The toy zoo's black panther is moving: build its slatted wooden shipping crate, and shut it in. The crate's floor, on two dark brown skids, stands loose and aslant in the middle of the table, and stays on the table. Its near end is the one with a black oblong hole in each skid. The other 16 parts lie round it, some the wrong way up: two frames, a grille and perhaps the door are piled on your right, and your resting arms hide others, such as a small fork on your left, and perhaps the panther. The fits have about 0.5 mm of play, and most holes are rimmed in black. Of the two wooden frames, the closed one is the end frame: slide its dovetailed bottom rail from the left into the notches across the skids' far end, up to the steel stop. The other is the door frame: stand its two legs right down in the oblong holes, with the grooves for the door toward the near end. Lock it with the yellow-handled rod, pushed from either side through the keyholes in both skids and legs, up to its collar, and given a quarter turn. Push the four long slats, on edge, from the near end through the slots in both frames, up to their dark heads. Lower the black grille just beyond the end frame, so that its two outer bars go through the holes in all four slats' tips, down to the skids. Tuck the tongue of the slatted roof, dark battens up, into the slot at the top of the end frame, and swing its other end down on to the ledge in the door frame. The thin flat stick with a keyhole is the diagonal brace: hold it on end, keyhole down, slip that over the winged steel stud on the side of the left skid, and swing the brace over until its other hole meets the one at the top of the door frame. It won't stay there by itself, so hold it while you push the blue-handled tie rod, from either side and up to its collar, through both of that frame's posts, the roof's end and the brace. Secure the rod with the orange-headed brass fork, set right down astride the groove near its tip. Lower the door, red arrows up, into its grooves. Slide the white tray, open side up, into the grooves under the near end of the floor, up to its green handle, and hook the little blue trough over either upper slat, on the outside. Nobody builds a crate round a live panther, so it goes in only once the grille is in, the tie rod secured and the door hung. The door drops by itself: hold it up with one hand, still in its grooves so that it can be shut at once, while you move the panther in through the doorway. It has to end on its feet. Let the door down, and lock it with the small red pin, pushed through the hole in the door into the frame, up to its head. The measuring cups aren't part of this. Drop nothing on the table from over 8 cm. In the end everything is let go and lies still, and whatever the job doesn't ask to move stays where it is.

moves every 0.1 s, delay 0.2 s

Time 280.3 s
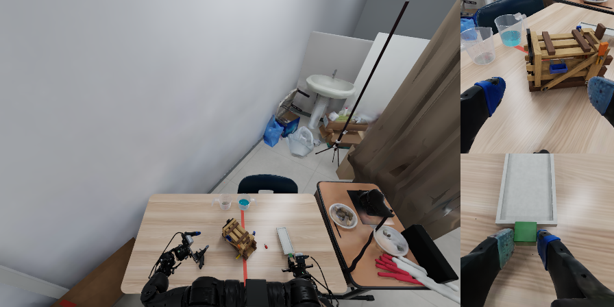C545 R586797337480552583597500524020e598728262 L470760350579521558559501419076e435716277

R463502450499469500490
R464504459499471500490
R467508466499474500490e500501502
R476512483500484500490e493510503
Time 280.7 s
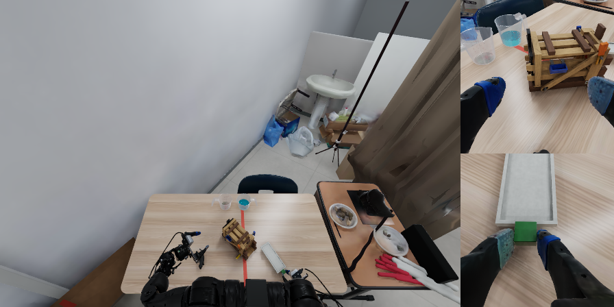C545 R571798318449553568580500560020e600724259 L470760350579521558559501419076e435716277

R486514503501495501490
R492508506
R498502502
hold
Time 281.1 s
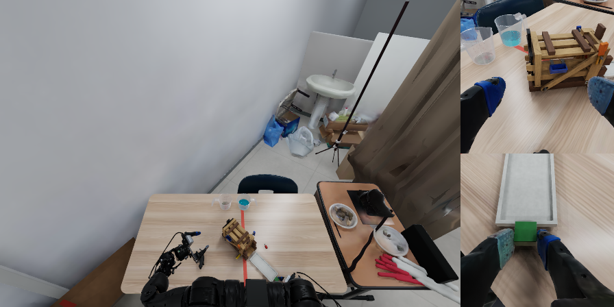C545 R564803314440553559570500571020e599726260 L470760350579521558559501419076e435716277

hold
hold
hold
hold
hold
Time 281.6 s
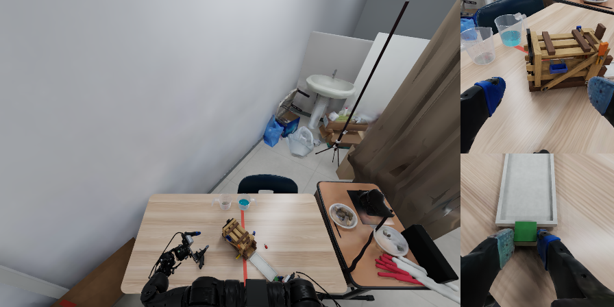C545 R564803314439553559570501571020e598727261 L470760350579521558559501419076e435716277

hold
R498500503
R497501504
R498501503
R498501500
hold
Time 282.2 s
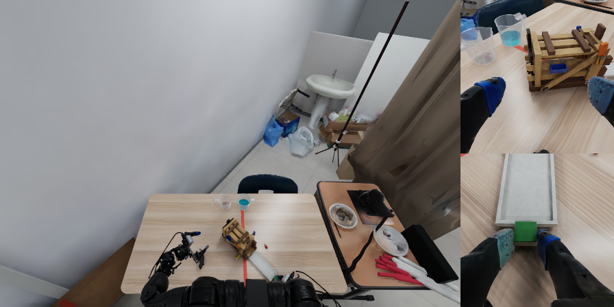C545 R563802315439552560570500572020e598727261 L470760350579521558559501419076e435716277

hold
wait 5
R499500501
R499500502
R498500502
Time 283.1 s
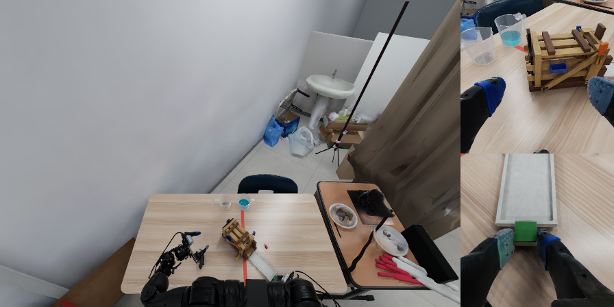C545 R563803315439553559570500571020e598727261 L470760350579521558559501419076e435716277

R498500503
R498499504
R498499504
R497499504
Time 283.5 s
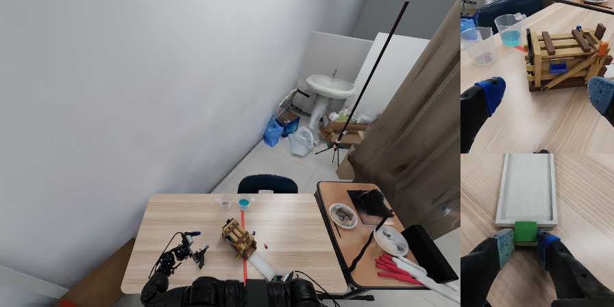C545 R563803316439553559570501571020e598728261 L470760350579521558559501419076e435716277

R496498504
R496498504
R495497505
R495497505
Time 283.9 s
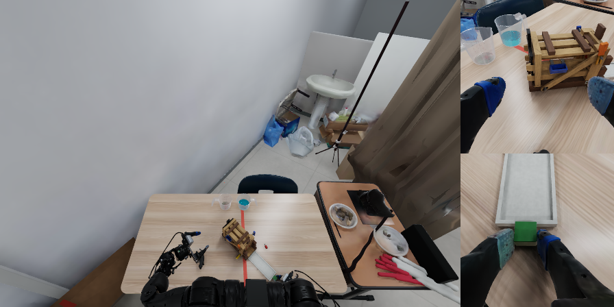C545 R563804316440554559570501571020e598728261 L470760350579521558559501419076e435716277

R495496505
R495496505
R495496505
R495496505
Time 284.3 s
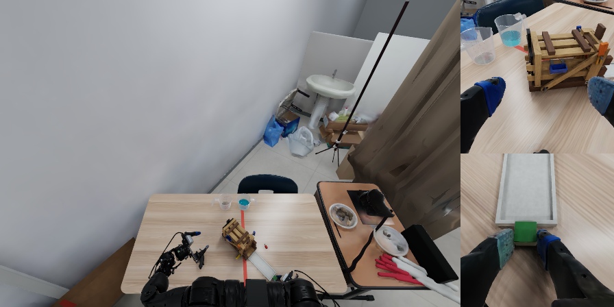C545 R563804316440555559570501571020e598728261 L470760350579521558559501419076e435716277

R495496505
R496497504
hold
hold
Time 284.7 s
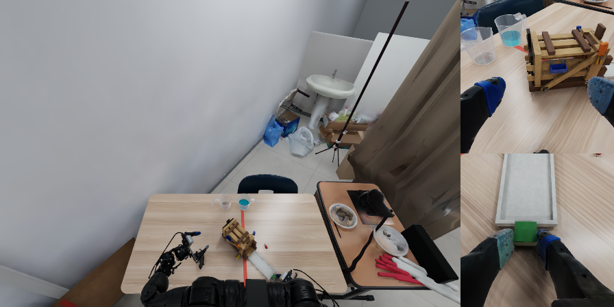C545 R562803317440554559570500571020e597728261 L470760350579521558559501419076e435716277

hold
hold
R498500501500501500490
R496499503
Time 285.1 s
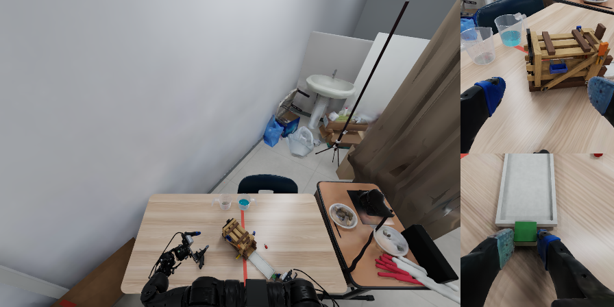C545 R562803317440553559570500571020e597728261 L470760350579521558559501419076e435716277

R494499505
R496499503
R496499504
R495500505
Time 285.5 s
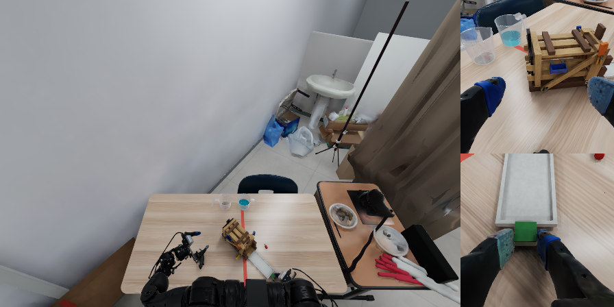C545 R560803318440553560571500571020e597729262 L470760350579521558559501419076e435716277

R494499506
R494499506
R495500506
R495500506
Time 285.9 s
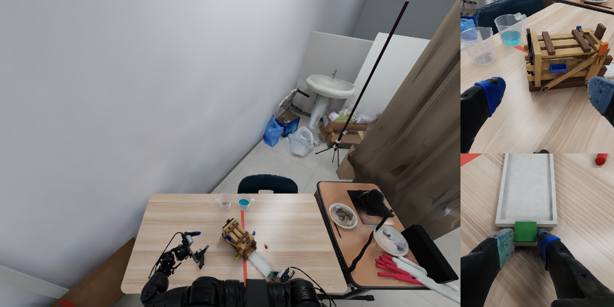C545 R558803320440553560571500571020e596729262 L470760350579521558559501419076e435716277

R495500505
R495500505
R494500506
R494500506
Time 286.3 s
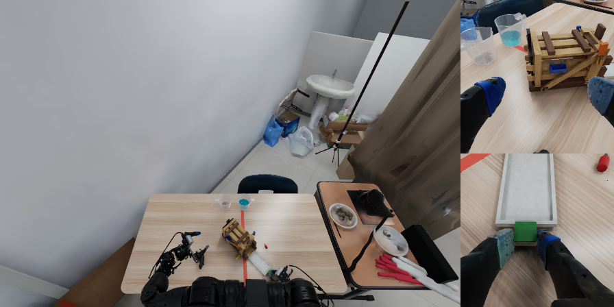C545 R556803322440553560571500571020e595730263 L470760350579521558559501419076e435716277

R495500506
R495500505
R495500506
R496500504
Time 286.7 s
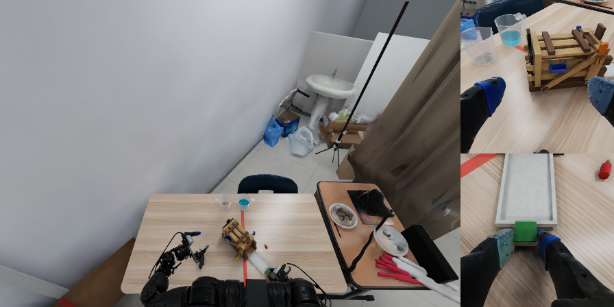C545 R554803324440553560571500571020e595731264 L470760350579521558559501419076e435716277

R496500504
R495500505
R494500507
R494500506
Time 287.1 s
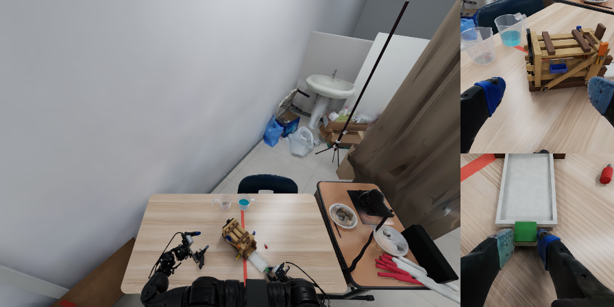C545 R553803326440553560571500571020e594732264 L470760350579521558559501419076e435716277

R494500506
R494500506
R494500506
R494500506
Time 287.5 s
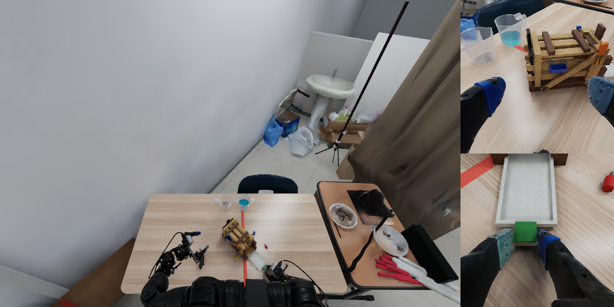C545 R550803328440553560571500571020e593733265 L470760350579521558559501419076e435716277

R494500506
R495500506
R495500506
R494500506
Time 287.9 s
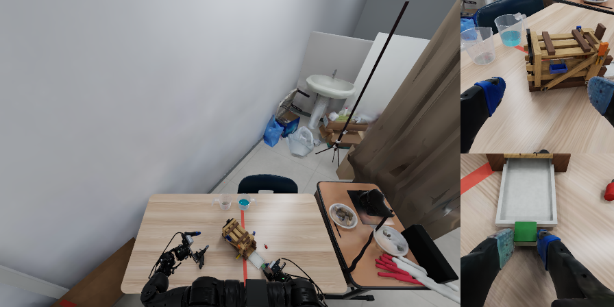C545 R548803330440553560571500571020e592734266 L470760350579521558559501419076e435716277

R494500506
R494500506
R494500506
R494500506
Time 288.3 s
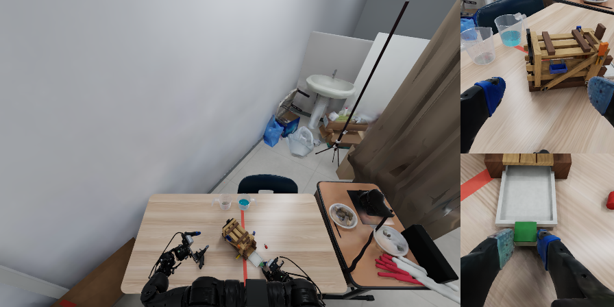C545 R546803332440553560571500571020e590735267 L470760350579521558559501419076e435716277

R495500506
R494500506
R494500507
R494500507
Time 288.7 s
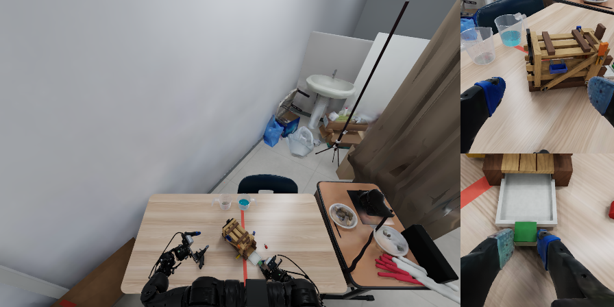C545 R544803334440553560571500571020e589736269 L470760350579521558559501419076e435716277

R495500506
R497500504
R497500504
R496500505
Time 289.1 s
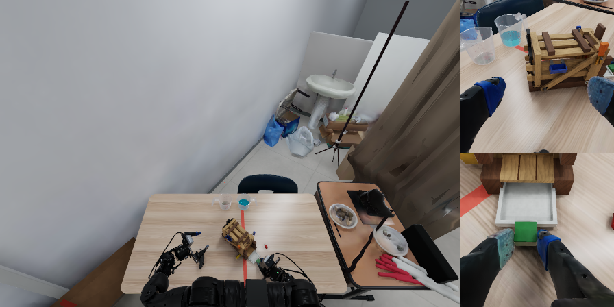C545 R542803336440553560571500571020e588737270 L470760350579521558559501419076e435716277

R495500506
R494500506
R494501506
R494501506
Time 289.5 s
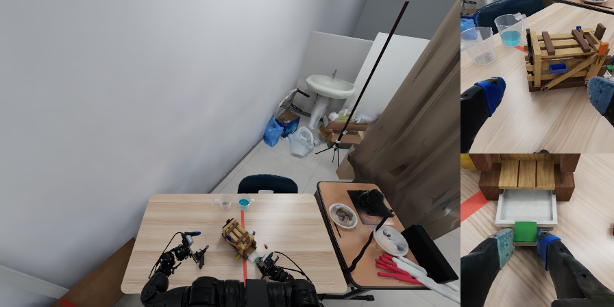C545 R540803338440553560571500571020e587738271 L470760350579521558559501419076e435716277

R495501506
R495500506
R495501505
R495501505
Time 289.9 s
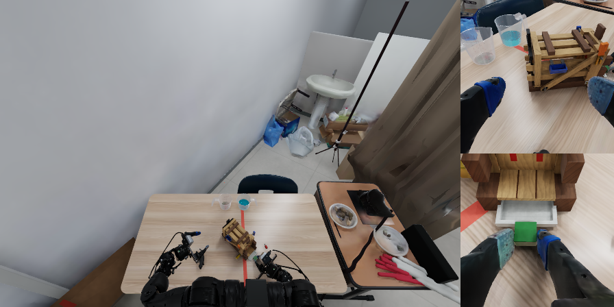C545 R538803340440553560571500571020e585739273 L470760350579521558559501419076e435716277

R495501506
R495501506
R495501505
R496501505
